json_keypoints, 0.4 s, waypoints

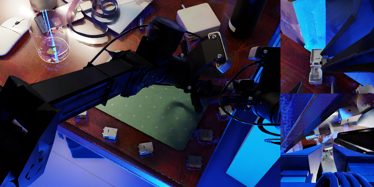R 430 -218 41, 77 29 -57, -18 95 24, 17. L 442 -181 29, 10 -89 -45, -99 -12 1, 30. Camera 0 1 704, 52 -2 -85, 1 -100 3
{"right": {"points": [338.1, -252.8, 109.0, 433.7, -235.2, 36.3, 427.0, -200.3, 45.2]}, "left": {"points": [429.7, -75.0, 82.9, 417.5, -184.3, 28.8, 466.8, -178.2, 28.2]}}

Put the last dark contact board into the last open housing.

{"right": {"points": [339.1, -252.7, 98.2, 435.9, -236.6, 27.4, 431.5, -206.2, 35.4]}, "left": {"points": [431.8, -86.0, 71.5, 421.8, -195.8, 17.8, 471.5, -188.7, 17.6]}}
